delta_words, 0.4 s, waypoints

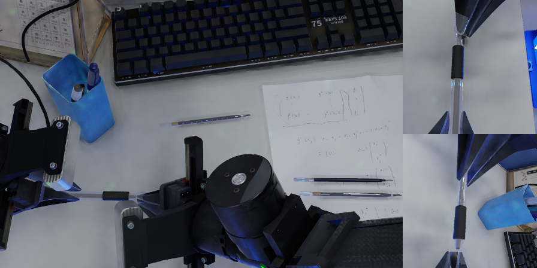R -96 623 292, -75 46 47, 2 -69 72, 7. L -187 618 303, 64 77 2, -4 6 -100, 10. Camera 715, -5 85 52, 100 6 0

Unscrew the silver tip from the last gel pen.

R right 27 down 1 near 1 tipaway 6 close 7 L right 3 near 5 tipnear 8 tipright 1 close 10
